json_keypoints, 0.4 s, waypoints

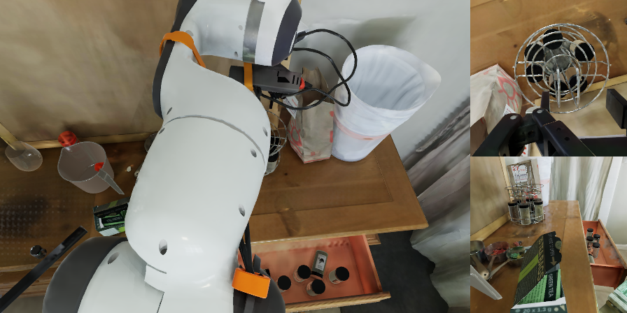R 533 267 319, 0 2 -100, -54 84 1, 59. Camera 139 -4 896, 37 32 -87, 66 -75 0
{"arm": {"points": [532.7, 264.6, 439.1, 553.9, 233.5, 318.6, 511.4, 299.7, 319.7]}}

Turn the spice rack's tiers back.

{"arm": {"points": [542.3, 269.7, 434.6, 562.3, 235.9, 314.6, 521.3, 303.0, 314.6]}}
